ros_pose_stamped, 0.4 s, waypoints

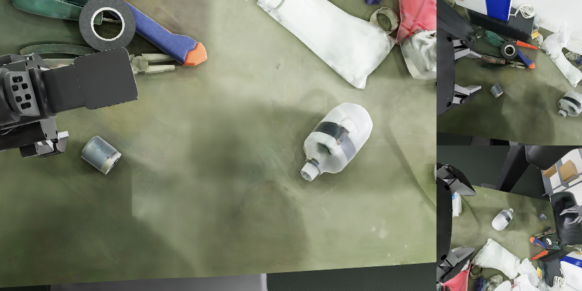R 336 -312 181, -14 52 -85, 99 -1 -17, 107. L 319 233 131, 28 -22 -93, -94 -26 -23, 69. Camera 151 181 721, 20 -24 -95, -4 -97 24
right_pose: {position: {x: 0.3358, y: -0.3123, z: 0.1815}, orientation: {x: -0.700, y: -0.658, z: -0.133, w: 0.244}}
right_gripper: {position: 0.1066}
left_pose: {position: {x: 0.3194, y: 0.2331, z: 0.1311}, orientation: {x: -0.771, y: 0.610, z: -0.181, w: 0.003}}
left_gripper: {position: 0.0687}

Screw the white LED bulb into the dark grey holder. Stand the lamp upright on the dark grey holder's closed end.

right_pose: {position: {x: 0.3637, y: -0.2703, z: 0.1423}, orientation: {x: -0.562, y: -0.752, z: -0.072, w: 0.336}}
left_pose: {position: {x: 0.3059, y: 0.2079, z: 0.1107}, orientation: {x: -0.624, y: 0.771, z: -0.111, w: -0.054}}
left_gripper: {position: 0.0682}
